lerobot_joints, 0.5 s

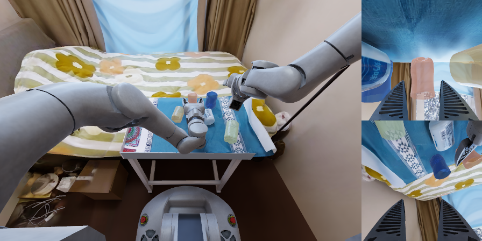R joints 74 -31 -159 -133 -28 -55 43, 624 -221 200, 77 -16 -62, 32 93 17, 87. L joints -21 -5 146 -68 66 52 -64, 688 -31 67, 96 0 -28, 0 100 0, 86. Base. Head 0 51. Camera 47 25 631, 65 1 -76, 1 -100 -1
{"right_j1.pos": 73.7, "right_j2.pos": -30.8, "right_j3.pos": -158.8, "right_j4.pos": -132.8, "right_j5.pos": -28.4, "right_j6.pos": -54.5, "right_j7.pos": 43.3, "right_grip.pos": 72, "left_j1.pos": -21.1, "left_j2.pos": -5.4, "left_j3.pos": 145.9, "left_j4.pos": -68.5, "left_j5.pos": 65.6, "left_j6.pos": 51.8, "left_j7.pos": -63.7, "left_grip.pos": 72, "forward.pos": 0.0, "left.pos": 0.0, "turn_left.pos": 0.0, "pan.pos": 0.0, "tilt.pos": 50.6}

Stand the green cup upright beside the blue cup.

{"right_j1.pos": 72.6, "right_j2.pos": -36.4, "right_j3.pos": -155.6, "right_j4.pos": -133.3, "right_j5.pos": -25.3, "right_j6.pos": -54.6, "right_j7.pos": 41.7, "right_grip.pos": 73, "left_j1.pos": -24.7, "left_j2.pos": -5.1, "left_j3.pos": 146.8, "left_j4.pos": -75.1, "left_j5.pos": 67.2, "left_j6.pos": 53.7, "left_j7.pos": -68.6, "left_grip.pos": 73, "forward.pos": 0.0, "left.pos": 0.0, "turn_left.pos": 0.0, "pan.pos": 0.0, "tilt.pos": 50.5}
